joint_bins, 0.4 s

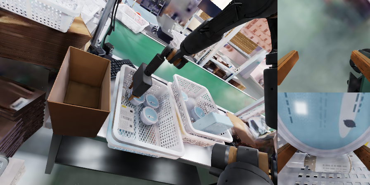R joints 79 88 57 98 44 41 71, 577 -497 79, 7 2 -100, -77 63 -4, 72. L joints -83 -90 106 -103 18 47 -21, 269 410 -401, 21 -1 -98, 0 -100 1, 72. Base. Head -49 54. Camera 330 -29 509, 33 -73 -60, -58 -66 48

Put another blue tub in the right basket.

127 122 128 132 128 123 121 248 128 128 128 128 128 128 128 255 128 128 128 128 128
